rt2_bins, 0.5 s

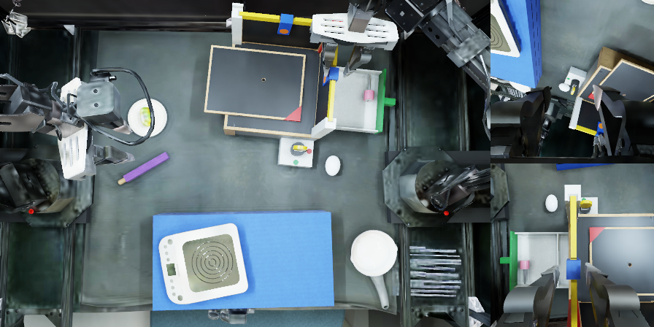R 233 -195 213, -35 3 -94, 10 99 0, 32. L 73 198 285, -10 -54 -83, 96 18 -23, 45. Camera -4 5 848, 8 -2 -100, 0 -100 2

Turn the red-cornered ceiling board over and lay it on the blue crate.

0 100 122 153 141 113 173 129 165 115 109 114 180 137 98
